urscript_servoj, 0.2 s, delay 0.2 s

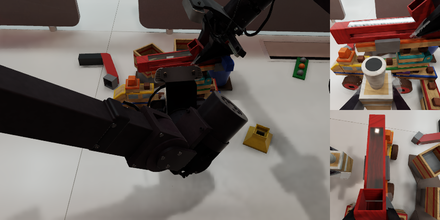R joints 21 133 141 -87 -37 -75, 408 -38 179, -12 62 -78, 99 17 -1, 24. L joints -63 102 59 1 -63 -39, 317 15 133, 93 11 -35, 11 -99 -1, 31. Camera -74 40 533, 68 -2 -74, 0 -100 2
servoj([0.3695, 2.3167, 2.4565, -1.5217, -0.6438, -1.3149]) # right
rq_move(185) # right
servoj([-1.0954, 1.7833, 1.0236, 0.0194, -1.1018, -0.6752]) # left
rq_move(165) # left

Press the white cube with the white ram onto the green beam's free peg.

rq_move(255) # right
servoj([-1.0987, 1.8295, 1.0860, -0.0092, -1.1206, -0.6817]) # left
rq_move(255) # left
